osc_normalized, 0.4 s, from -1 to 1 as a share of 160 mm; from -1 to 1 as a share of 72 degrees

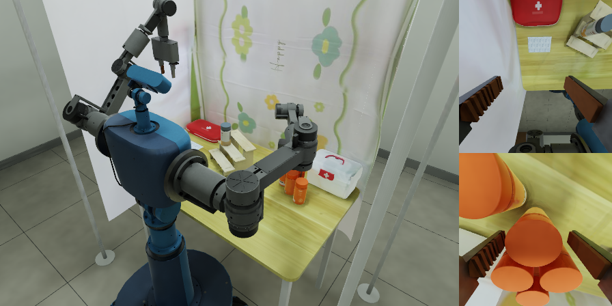R 499 -271 105, 0 -1 -100, -41 91 -1, 68. L 415 376 417, 1 1 -100, -2 -100 -1, 68. Camera -492 -752 940, 63 53 -56, 64 -77 0

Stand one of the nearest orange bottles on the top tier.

[0.000, -0.003, -0.112, 0.000, 0.000, 0.000, -0.99, 0.000, 0.000, 0.000, 0.000, 0.000, 0.000, -1.00]
